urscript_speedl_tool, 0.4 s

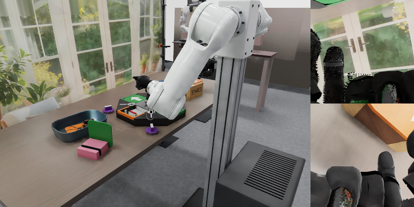R 311 439 1578, -78 33 -53, -15 -92 -35, 25, tips -8 -136 194, 4 -156 187, 0 -131 118, 8 -123 102, 20 -127 101. L -59 426 1266, -3 71 70, -72 -50 47, 17, tips -24 148 187, -10 160 180, -19 132 96, -3 134 89, 8 132 78. Camera 550, 0 38 92, 100 0 0

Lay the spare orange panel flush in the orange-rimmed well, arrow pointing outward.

speedl(in_tool([-0.001, -0.027, 0.016, -0.08, -0.02, 0.18]), a=5) # right
rq_move(181) # right
set_thumb([0.000, 0.000, 0.000]) # right
set_index([0.000, 0.000, 0.000]) # right
set_middle([0.000, 0.000, 0.000]) # right
set_ring([0.000, 0.000, 0.000]) # right
set_little([0.000, 0.000, 0.000]) # right
speedl(in_tool([0.000, 0.000, 0.000, 0.00, 0.00, 0.00]), a=5) # left
rq_move(200) # left
set_thumb([0.000, 0.000, 0.000]) # left
set_index([0.000, 0.000, 0.000]) # left
set_middle([0.000, 0.000, 0.000]) # left
set_ring([0.000, 0.000, 0.000]) # left
set_little([0.000, 0.000, 0.000]) # left
